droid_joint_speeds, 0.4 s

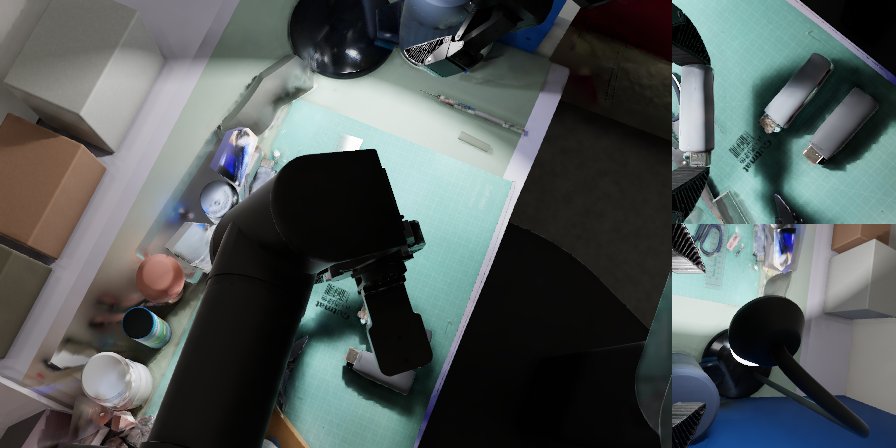R joints 36 -11 -7 -159 -15 82 -3, 272 -243 200, 57 4 -82, 12 -99 4, 105. L joints -54 19 -98 -91 -70 -52 -57, 235 -4 50, 3 -4 -100, 75 66 0, 86. Camera 197 142 878, 9 -21 -97, -91 -40 0

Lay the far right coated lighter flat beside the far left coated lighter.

[0.00, 0.00, 0.00, 0.00, 0.00, 0.00, 0.00, 0.00, -0.10, -0.08, -0.22, -0.20, -0.38, -0.29, 0.32, 0.24]
